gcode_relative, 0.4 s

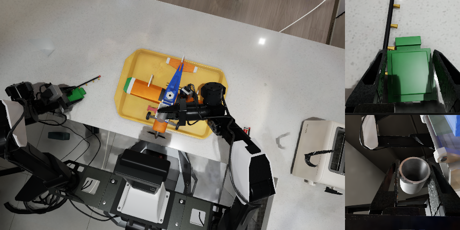R 320 20 144, -34 94 1, -41 -14 -90, 30. L 309 387 15, 63 -53 -56, -66 -75 -3, 51. Camera 275 -35 810, 8 3 -100, 29 -96 -1

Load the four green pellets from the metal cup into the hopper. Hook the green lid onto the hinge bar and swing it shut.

T1 G91 G1 X-1.5 Y0.7 Z1.2 A0.1 B-5.2 C0.0 S0.0
T2 G91 G1 X0.1 Y0.5 Z0.1 A0.3 B0.2 C0.1 S10.0
